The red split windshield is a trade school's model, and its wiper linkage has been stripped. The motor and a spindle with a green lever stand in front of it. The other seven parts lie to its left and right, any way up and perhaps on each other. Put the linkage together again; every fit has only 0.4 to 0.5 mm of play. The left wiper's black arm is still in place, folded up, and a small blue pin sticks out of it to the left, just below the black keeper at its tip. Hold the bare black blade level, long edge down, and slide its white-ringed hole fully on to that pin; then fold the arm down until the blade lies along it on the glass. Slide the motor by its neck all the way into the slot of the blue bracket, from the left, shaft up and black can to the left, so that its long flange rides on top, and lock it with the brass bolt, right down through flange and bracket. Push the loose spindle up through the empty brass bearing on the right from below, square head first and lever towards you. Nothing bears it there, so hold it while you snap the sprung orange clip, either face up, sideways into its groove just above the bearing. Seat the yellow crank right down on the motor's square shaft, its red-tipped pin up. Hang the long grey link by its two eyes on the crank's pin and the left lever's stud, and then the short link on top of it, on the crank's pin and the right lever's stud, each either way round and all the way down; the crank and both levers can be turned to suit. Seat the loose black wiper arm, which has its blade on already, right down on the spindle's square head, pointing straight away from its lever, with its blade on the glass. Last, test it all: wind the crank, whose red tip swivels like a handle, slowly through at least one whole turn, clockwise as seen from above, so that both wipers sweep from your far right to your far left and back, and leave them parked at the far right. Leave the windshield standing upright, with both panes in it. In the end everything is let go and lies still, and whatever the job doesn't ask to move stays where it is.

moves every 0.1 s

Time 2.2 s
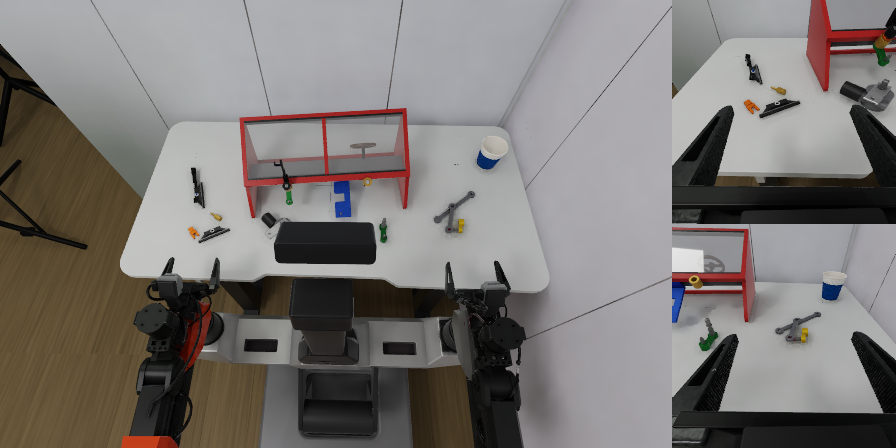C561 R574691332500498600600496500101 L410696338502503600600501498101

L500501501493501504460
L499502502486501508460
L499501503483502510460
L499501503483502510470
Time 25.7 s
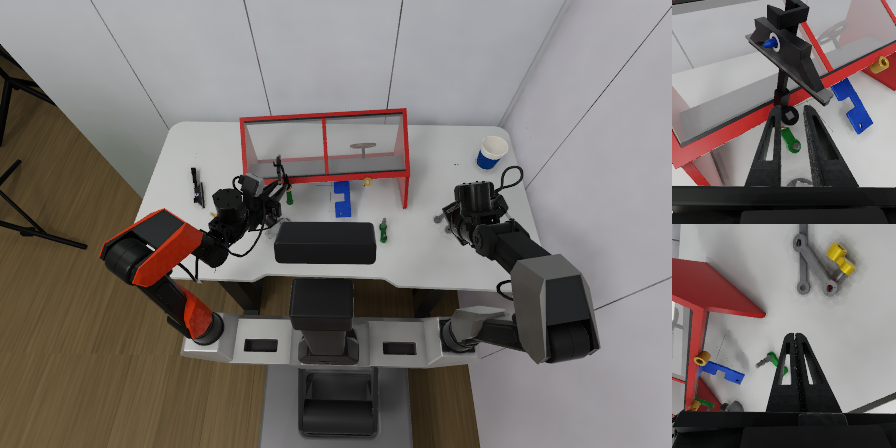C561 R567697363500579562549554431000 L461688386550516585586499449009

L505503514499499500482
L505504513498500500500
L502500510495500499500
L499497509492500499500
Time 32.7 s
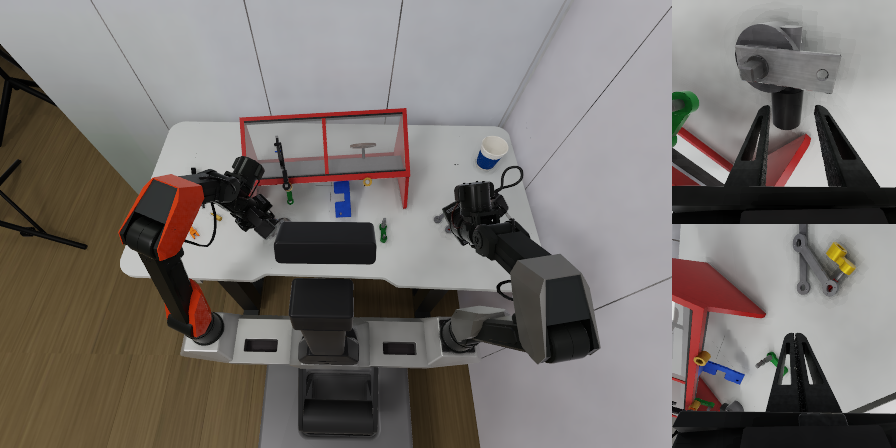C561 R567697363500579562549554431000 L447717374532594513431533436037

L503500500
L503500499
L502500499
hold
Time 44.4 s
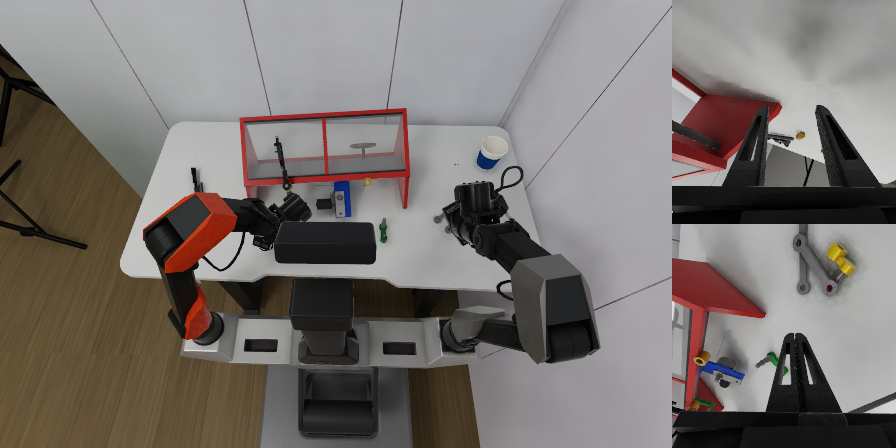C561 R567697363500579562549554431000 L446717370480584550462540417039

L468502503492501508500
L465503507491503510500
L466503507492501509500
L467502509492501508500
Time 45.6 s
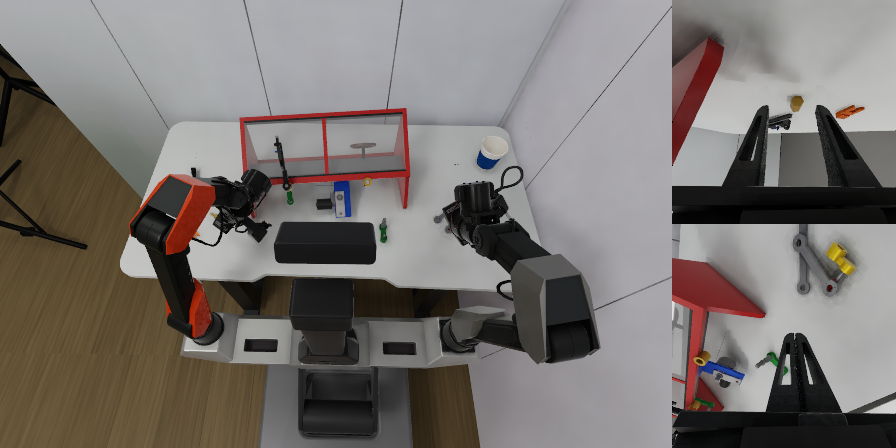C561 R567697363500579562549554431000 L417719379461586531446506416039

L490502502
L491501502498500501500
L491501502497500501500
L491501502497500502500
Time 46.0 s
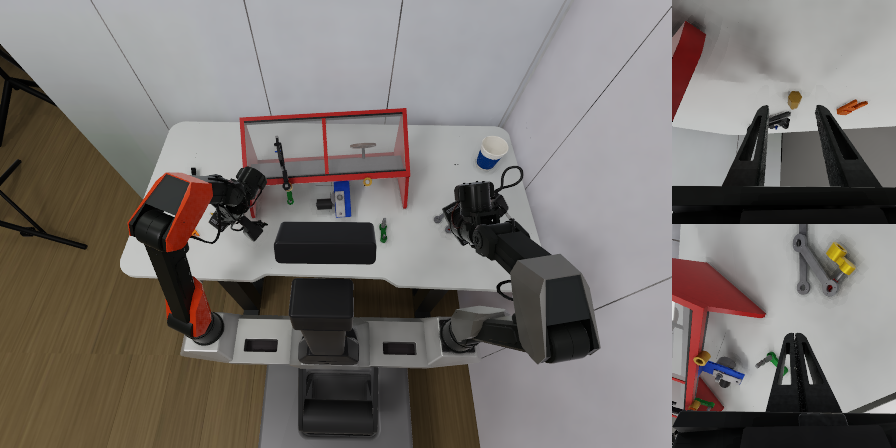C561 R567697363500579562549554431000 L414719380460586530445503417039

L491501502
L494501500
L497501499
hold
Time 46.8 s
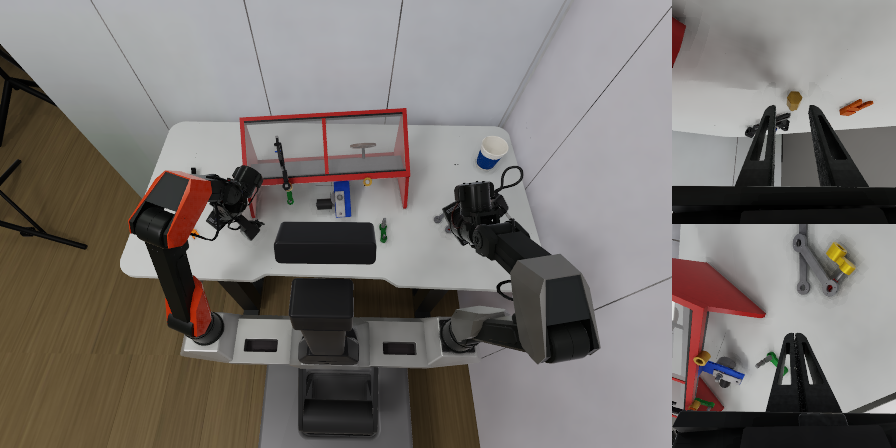C561 R567697363500579562549554431000 L411721381459586529444501417027

L493510500
L495507500
L495507500
L496508501
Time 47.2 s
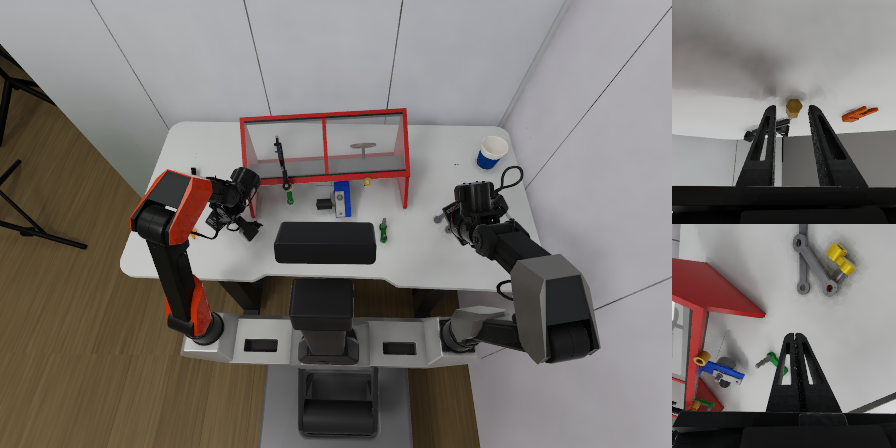C561 R567697363500579562549554431000 L410723382459586529444501417027

L495509500
L496507500
L497504499
L498502499
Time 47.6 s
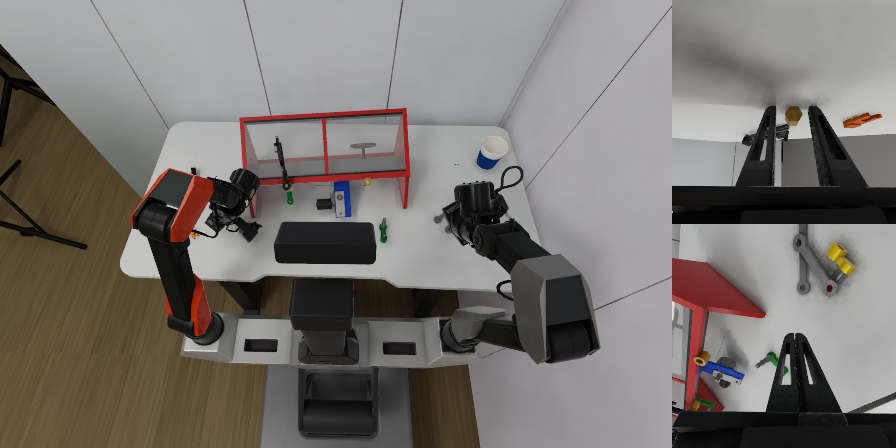C561 R567697363500579562549554431000 L409725382458586529444501417027

L498501499
L499501499
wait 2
L499501499499500500473
L499501500499500500473
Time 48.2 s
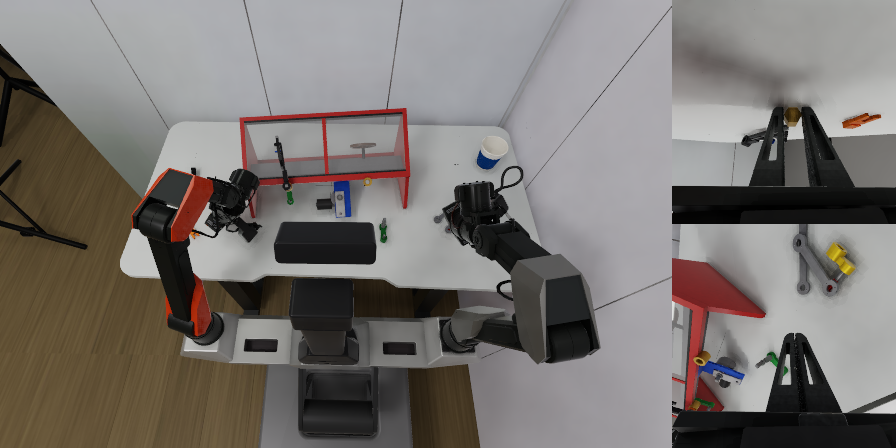C561 R567697363500579562549554431000 L409725382458586528444500417014

L500500500499500500486
L500500500500500500487
L500501500500500500487
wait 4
L503487499500500499490
L505475498501500498490
L516471494503501490490
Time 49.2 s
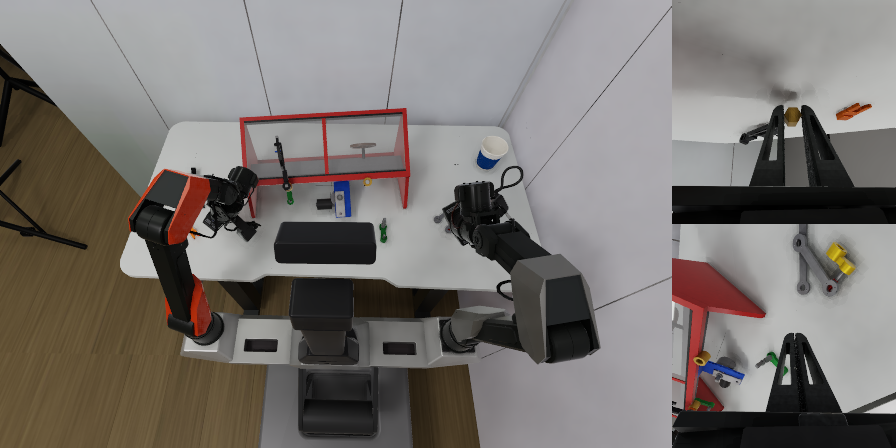C561 R567697363500579562549554431000 L410721380461588526445500417014

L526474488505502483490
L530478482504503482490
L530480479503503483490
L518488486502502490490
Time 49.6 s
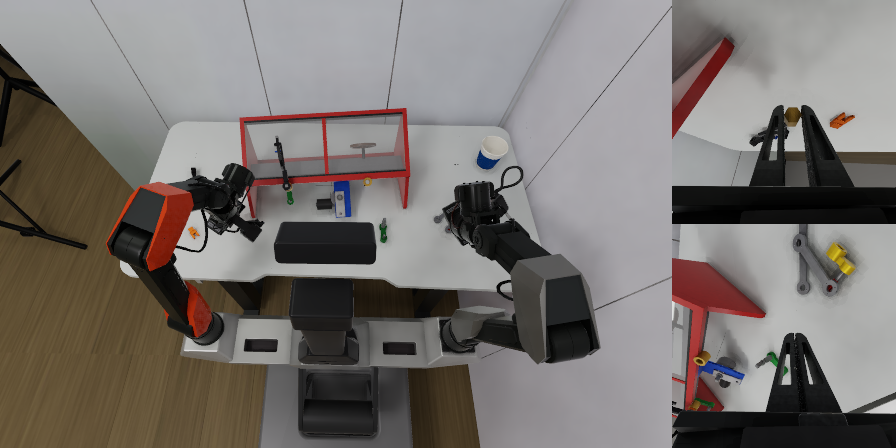C561 R567697363500579562549554431000 L420714374483594530445516418014

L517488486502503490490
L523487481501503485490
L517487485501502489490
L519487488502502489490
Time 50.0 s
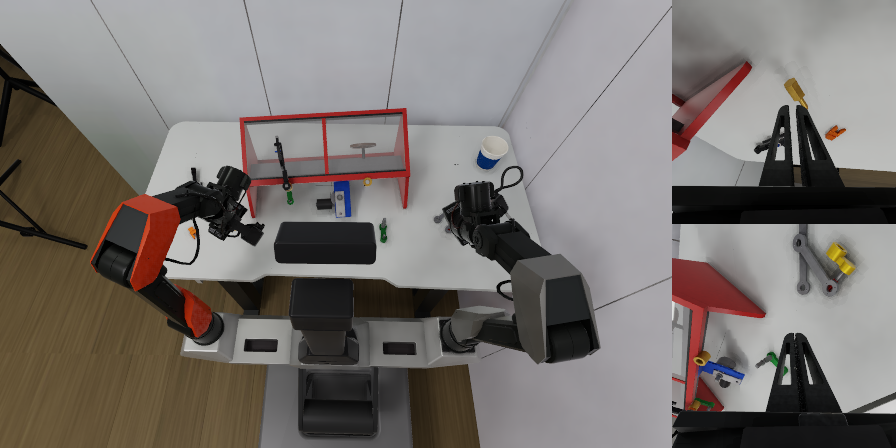C561 R567697363500579562549554431000 L427710368500596530446525419002

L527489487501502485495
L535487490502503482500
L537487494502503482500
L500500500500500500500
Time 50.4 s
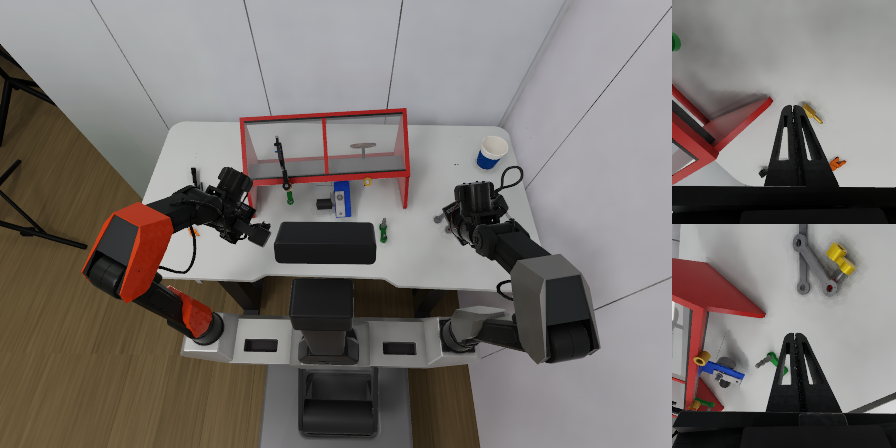C561 R567697363500579562549554431000 L438707364520594529451535420000

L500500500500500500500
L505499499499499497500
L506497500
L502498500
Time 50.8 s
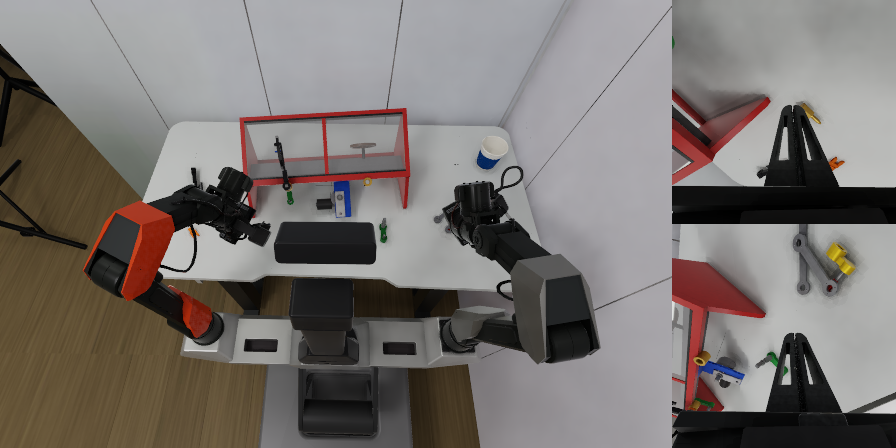C561 R567697363500579562549554431000 L437708364520594528452534419000

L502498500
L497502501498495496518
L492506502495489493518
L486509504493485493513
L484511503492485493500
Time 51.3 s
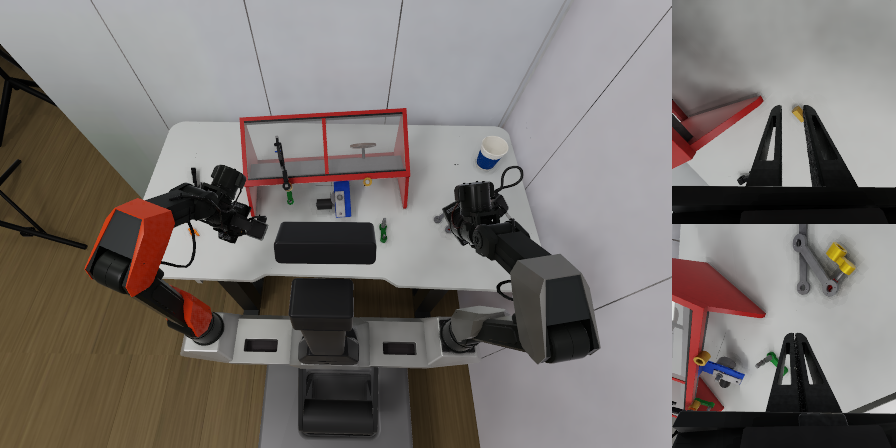C561 R567697363500579562549554431000 L436709365524594524464532412017

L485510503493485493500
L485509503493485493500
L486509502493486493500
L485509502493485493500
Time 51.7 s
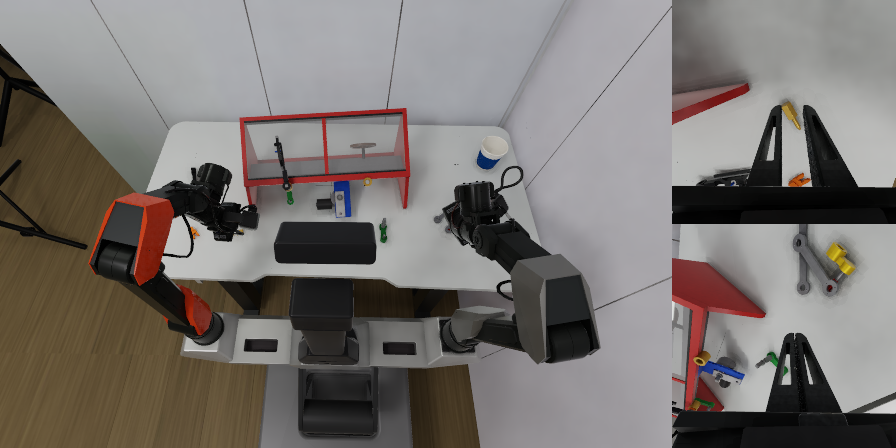C561 R567697363500579562549554431000 L431713366531593519488524404017

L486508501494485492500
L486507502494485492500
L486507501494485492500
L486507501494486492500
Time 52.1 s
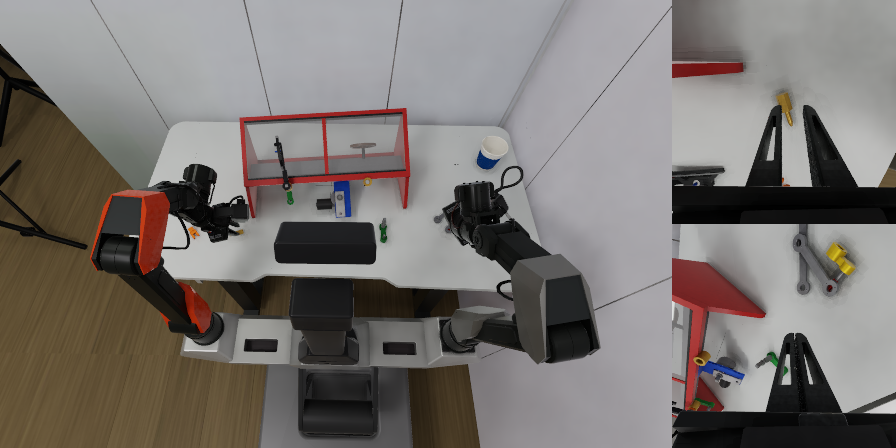C561 R567697363500579562549554431000 L426716367538591518509516402017

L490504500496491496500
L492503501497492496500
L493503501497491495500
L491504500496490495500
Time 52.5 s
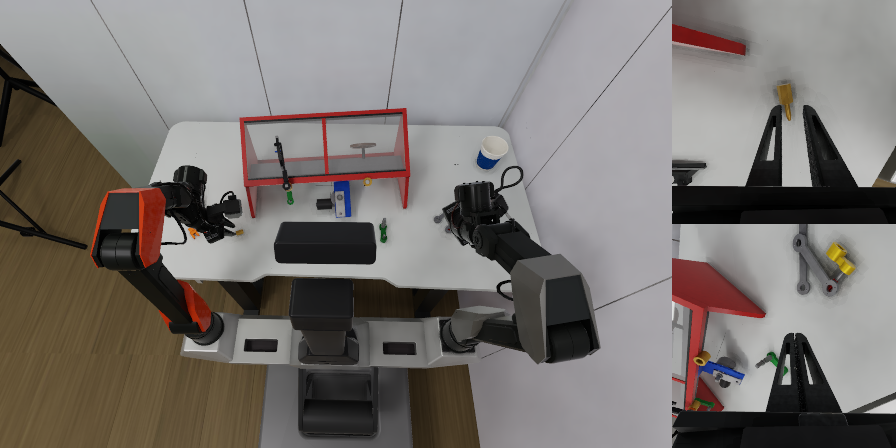C561 R567697363500579562549554431000 L423717367542589518522509403017

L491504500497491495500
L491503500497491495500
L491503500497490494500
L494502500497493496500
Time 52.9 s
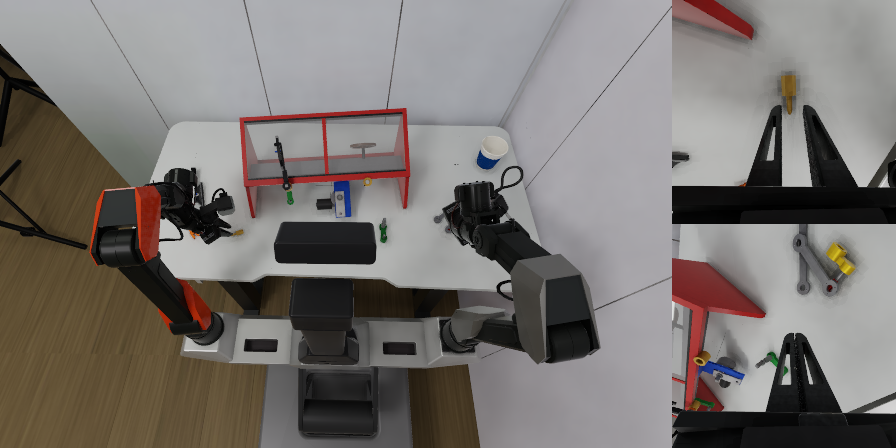C561 R567697363500579562549554431000 L421718367546587519533504406017

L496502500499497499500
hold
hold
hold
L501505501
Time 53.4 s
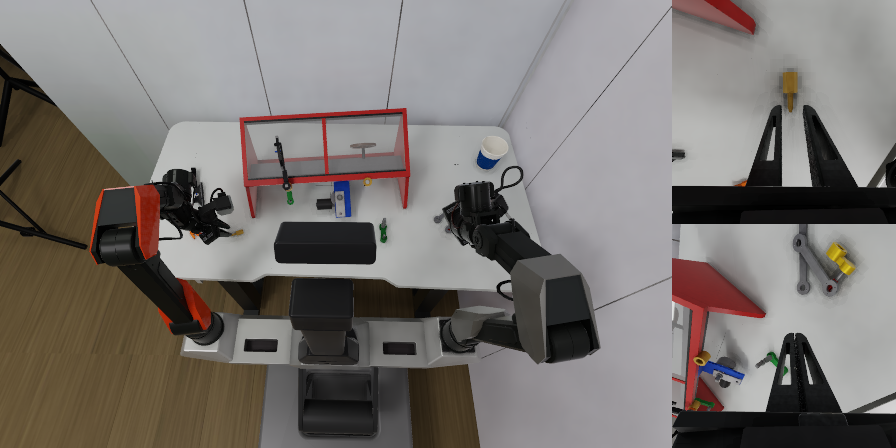C561 R567697363500579562549554431000 L420719367546586519535502406017

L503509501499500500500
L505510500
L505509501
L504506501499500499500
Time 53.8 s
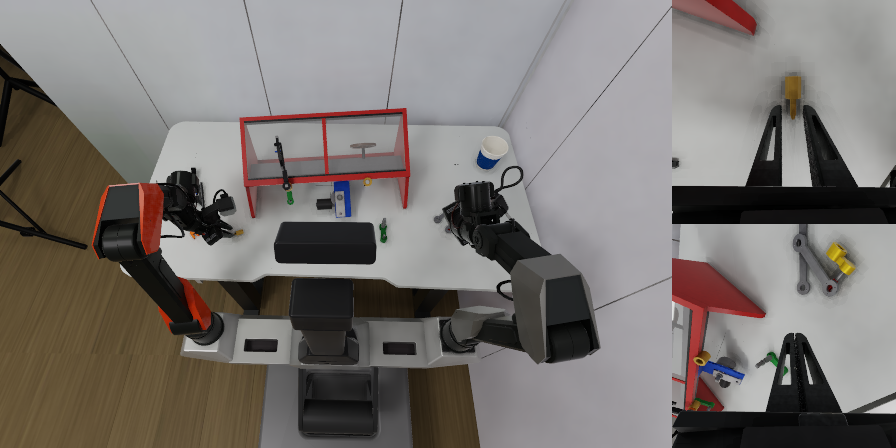C561 R567697363500579562549554431000 L421722368547586519536501407017

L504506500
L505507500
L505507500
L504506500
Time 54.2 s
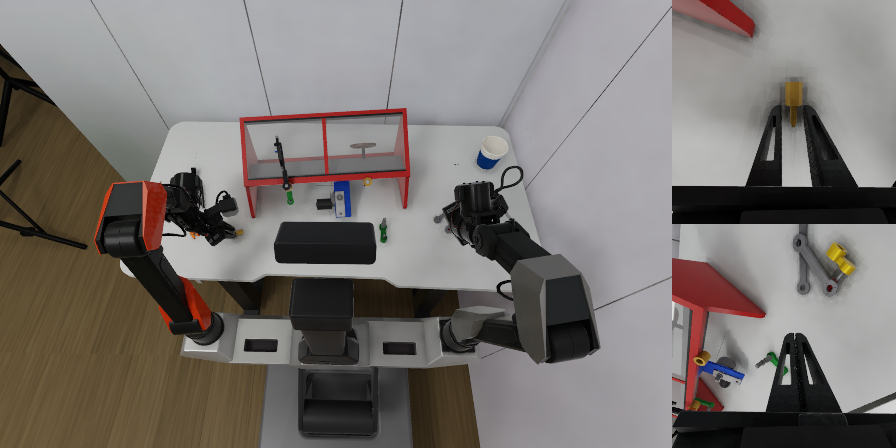C561 R567697363500579562549554431000 L422724369547586519537501407017

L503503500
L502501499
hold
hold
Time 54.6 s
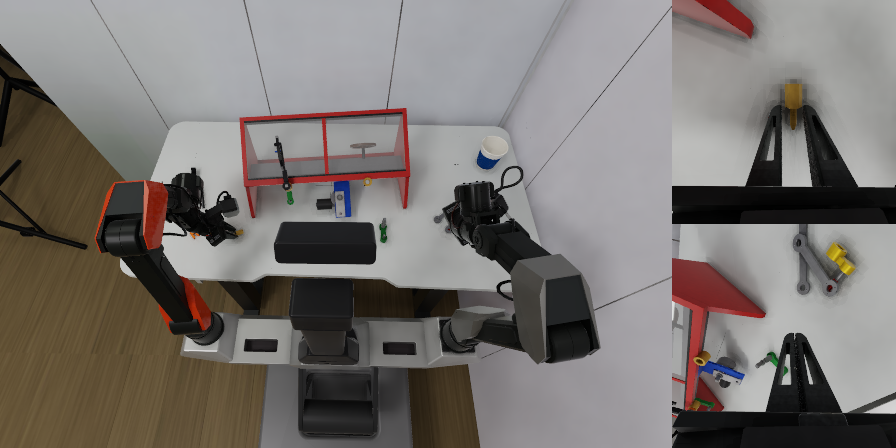C561 R567697363500579562549554431000 L422725369547586519536500407017

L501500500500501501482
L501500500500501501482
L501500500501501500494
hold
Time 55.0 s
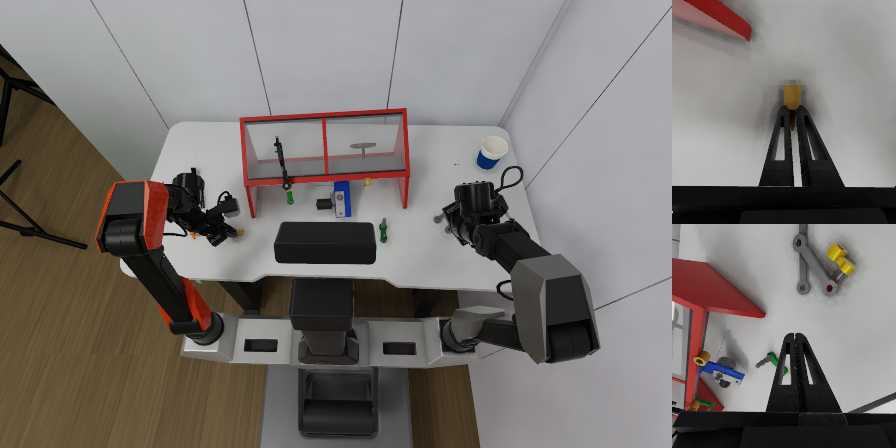C561 R567697363500579562549554431000 L423725369547586519536501407005

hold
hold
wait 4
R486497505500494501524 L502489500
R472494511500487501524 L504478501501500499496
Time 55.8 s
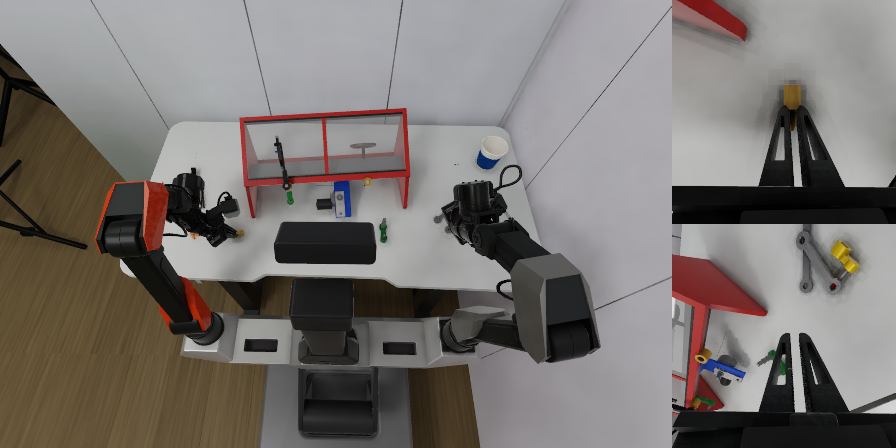C561 R566696364499579562550554432007 L423724368547586518536499407005

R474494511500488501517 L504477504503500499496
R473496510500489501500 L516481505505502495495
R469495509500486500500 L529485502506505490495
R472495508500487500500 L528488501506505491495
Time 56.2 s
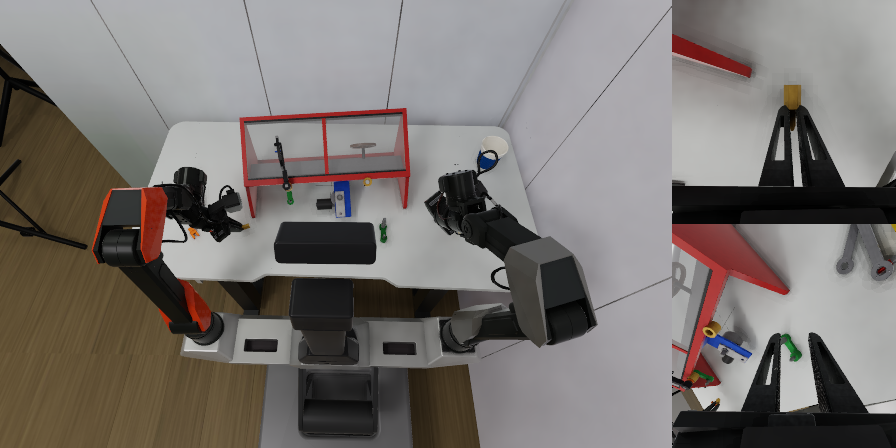C561 R554694369486578561562555443023 L430716369555581521533502405005

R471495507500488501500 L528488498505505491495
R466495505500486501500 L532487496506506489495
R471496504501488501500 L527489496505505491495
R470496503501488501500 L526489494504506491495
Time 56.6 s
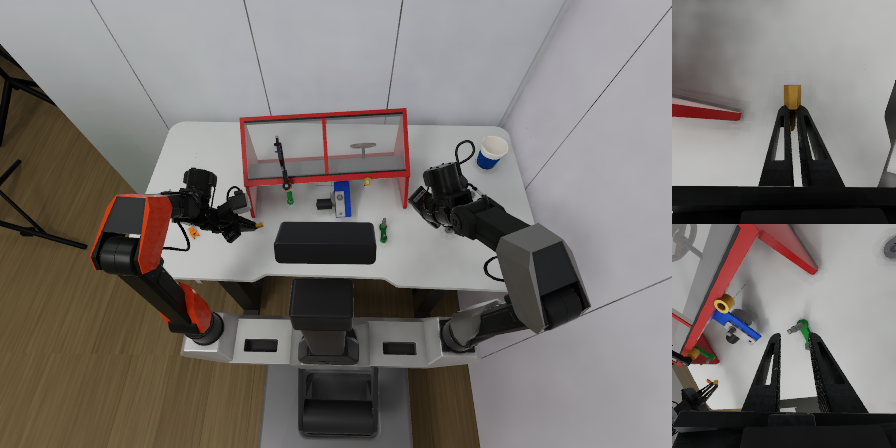C561 R543692370476578557569555454023 L441712367567571521527504404005

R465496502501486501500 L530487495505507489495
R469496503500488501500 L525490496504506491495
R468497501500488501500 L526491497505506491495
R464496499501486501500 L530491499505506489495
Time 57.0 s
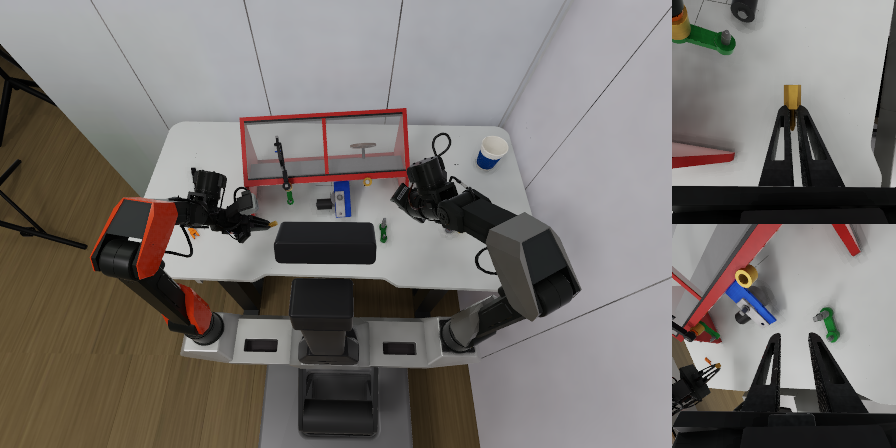C561 R531691371465577553575557467023 L452708366578559520520506402005

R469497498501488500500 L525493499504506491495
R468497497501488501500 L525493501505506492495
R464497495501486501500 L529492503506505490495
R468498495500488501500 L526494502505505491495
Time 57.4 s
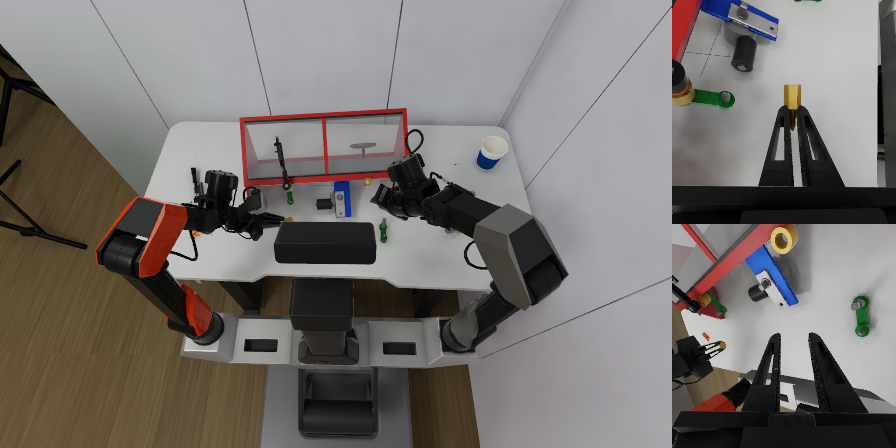C561 R519690370456576547579558480023 L462704367586547518514511402005

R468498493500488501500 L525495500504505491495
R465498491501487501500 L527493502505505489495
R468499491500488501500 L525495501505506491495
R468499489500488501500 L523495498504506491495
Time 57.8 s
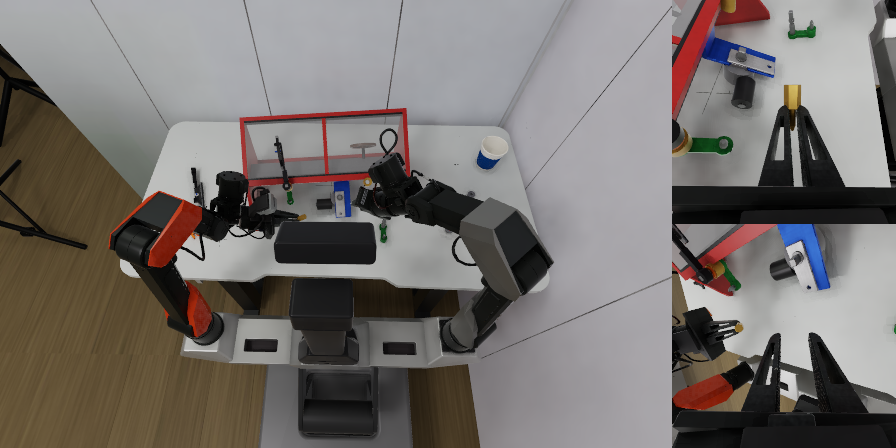C561 R507689368448575540580559493023 L472702367593534515510516402006

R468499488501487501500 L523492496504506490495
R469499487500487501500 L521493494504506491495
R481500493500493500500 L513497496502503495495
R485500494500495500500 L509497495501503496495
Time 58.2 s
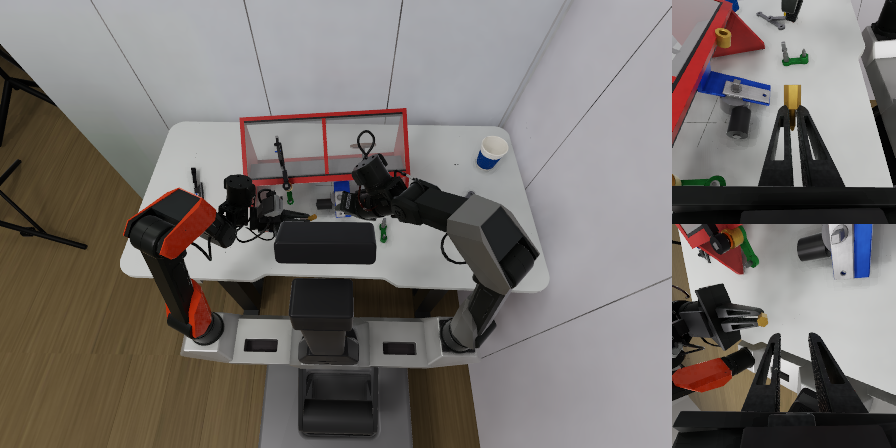C561 R497689364443575533580560504023 L479699365597523510506519402006

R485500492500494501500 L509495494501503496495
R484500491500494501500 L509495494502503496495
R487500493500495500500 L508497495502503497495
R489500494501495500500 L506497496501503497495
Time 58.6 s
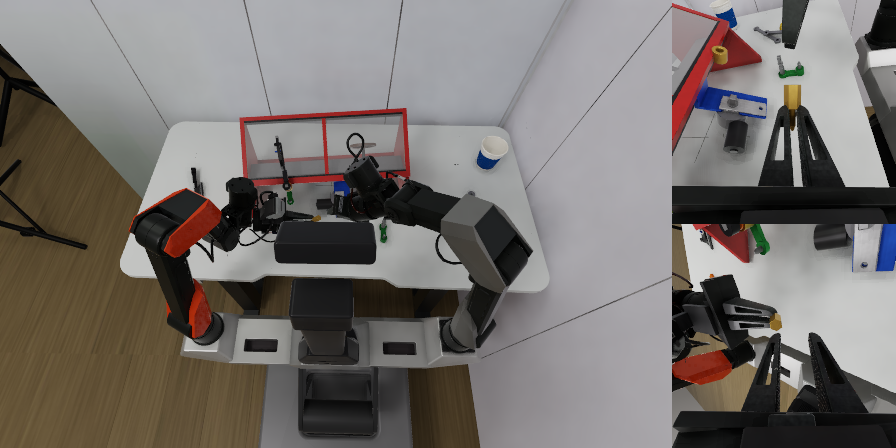C561 R493689362440575530579560509023 L482697363598518507504521402006

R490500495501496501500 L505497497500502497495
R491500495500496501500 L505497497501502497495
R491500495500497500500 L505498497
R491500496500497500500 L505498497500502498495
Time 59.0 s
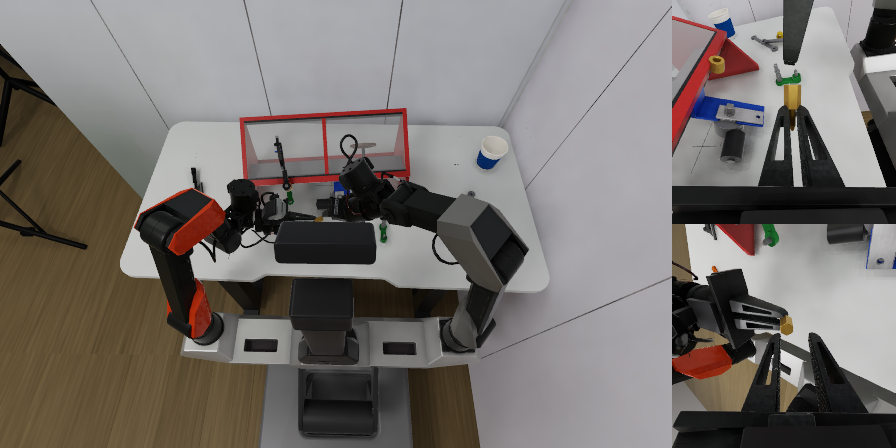C561 R490689361439574528579561512023 L483696362599515505502521402006

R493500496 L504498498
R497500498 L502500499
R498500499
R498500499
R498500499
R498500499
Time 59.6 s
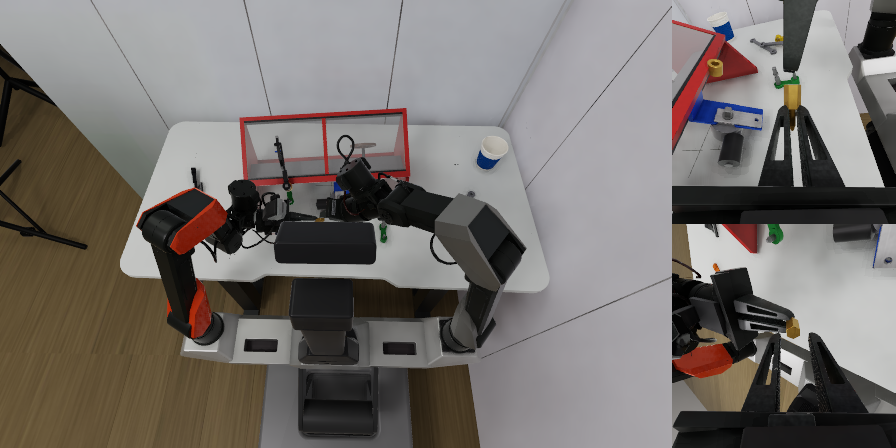C561 R489689360438574527578561513023 L484696362599514505502521402006

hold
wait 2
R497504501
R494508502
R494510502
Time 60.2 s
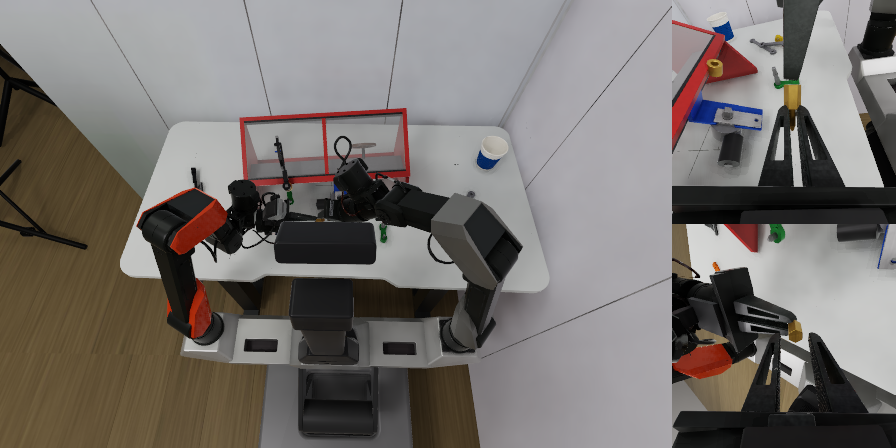C561 R487690361438574526578561514023 L484696362599514504502521402006

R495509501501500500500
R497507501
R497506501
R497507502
